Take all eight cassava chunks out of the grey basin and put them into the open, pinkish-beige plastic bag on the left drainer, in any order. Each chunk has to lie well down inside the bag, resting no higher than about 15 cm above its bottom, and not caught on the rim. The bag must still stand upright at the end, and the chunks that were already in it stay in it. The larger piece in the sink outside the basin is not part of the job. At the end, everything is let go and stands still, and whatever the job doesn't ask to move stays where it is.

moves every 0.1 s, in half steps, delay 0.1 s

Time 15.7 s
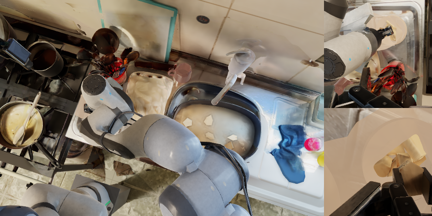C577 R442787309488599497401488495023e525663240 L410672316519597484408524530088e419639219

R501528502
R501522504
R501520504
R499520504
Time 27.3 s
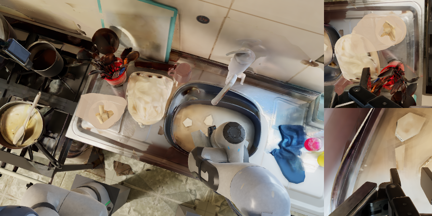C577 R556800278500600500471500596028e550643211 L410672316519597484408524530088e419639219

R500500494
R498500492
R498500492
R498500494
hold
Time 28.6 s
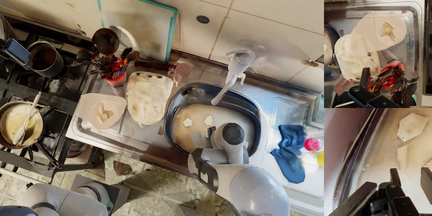C577 R557801276501600500471501596028e550643211 L410672316519597484408524530088e419639219

R492552502
R491556505
R492554509
R495550512
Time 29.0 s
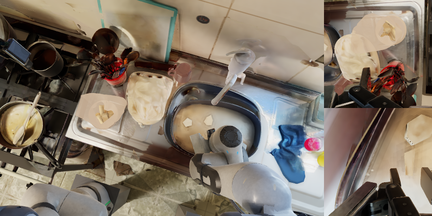C577 R556805275501600500471501596028e552645215 L410672316519597484408524530088e419639219

R496546514
R497540518
R498538520
R498538520
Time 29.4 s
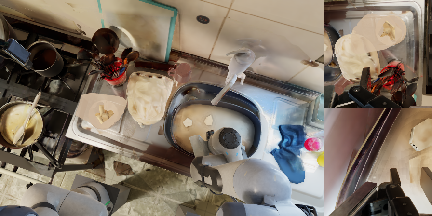C577 R556809274501600500471501596028e553646219 L410672316519597484408524530088e419639219

R499540517
R499538517
R499534517
R499530517
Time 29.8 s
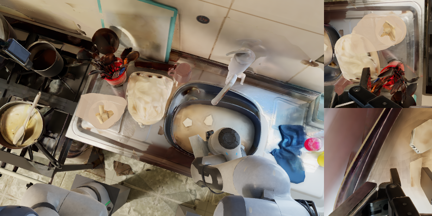C577 R556811274501600500471501596028e554648221 L410672316519597484408524530088e419639219

R499526517
R499522517
R499522517
R501522515
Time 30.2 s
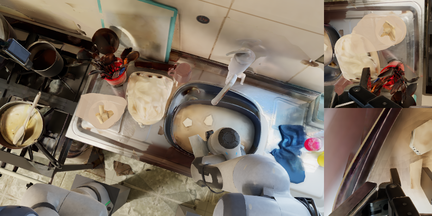C577 R556811275501600500471500596028e554648223 L410672316519597484408524530088e419639219

R500522513
R501518508500500500471
R499512504500500500471
R498504501500500500472
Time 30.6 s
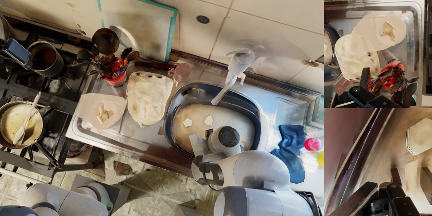C577 R556814276500600500471500596012e555650226 L410672316519597484408524530088e419639219

R497498499500500500488
R500500500
hold
hold
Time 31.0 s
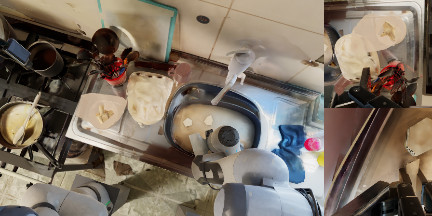C577 R556815277500600500471500596010e555651227 L410672316519597484408524530088e419639219

hold
R500480500500500500489
R500460500
R500428500
R501396497
R486364496499490498490
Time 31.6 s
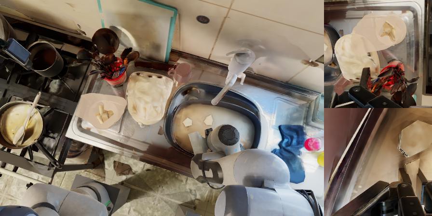C577 R554811279498600500472499596010e554648222 L410672316519597484408524530088e419639219

R471346495501480497490
R439350495501466497490
R417362491501456497490
R399380493502450499490
